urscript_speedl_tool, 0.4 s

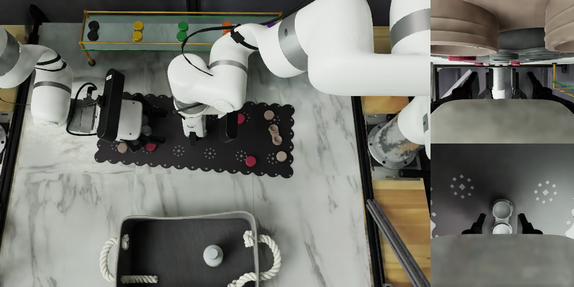R -56 947 380, 0 100 0, -2 0 -100, 39. L -139 939 382, 94 34 -2, 2 0 100, 66. Camera 978, -1 94 34, 100 1 0

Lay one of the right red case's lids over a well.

speedl(in_tool([0.147, 0.048, -0.023, 0.00, 0.00, -0.78]), a=5) # right
rq_move(140) # right
speedl(in_tool([0.000, 0.000, 0.000, 0.00, 0.00, 0.00]), a=5) # left
rq_move(70) # left
